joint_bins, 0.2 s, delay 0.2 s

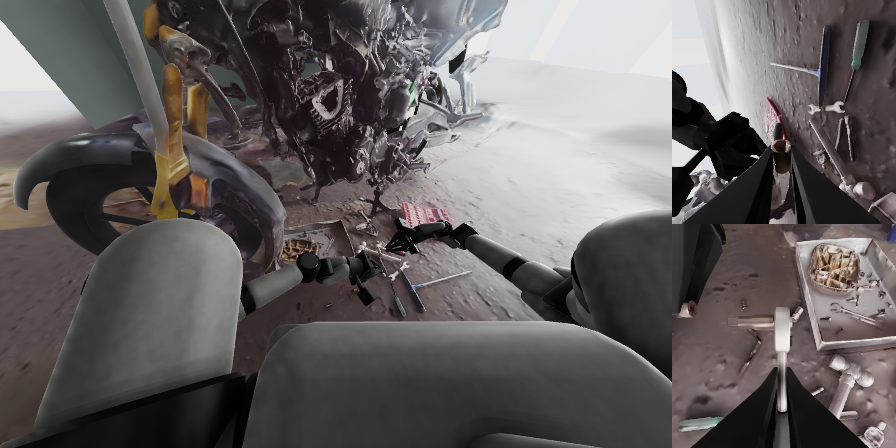R joints -17 42 -27 -80 9 -16 -75, 486 -135 192, -10 81 -58, 99 13 1, 7. L joints -10 40 -50 -110 -74 -26 -12, 390 -84 210, 22 -85 -47, -8 47 -88, 14. Torso joints 16. Base. Camera 67 59 750, 70 0 -71, 0 -100 0

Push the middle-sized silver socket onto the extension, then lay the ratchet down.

128 128 128 128 128 128 128 0 126 124 129 132 128 127 127 0 128 128 128 128
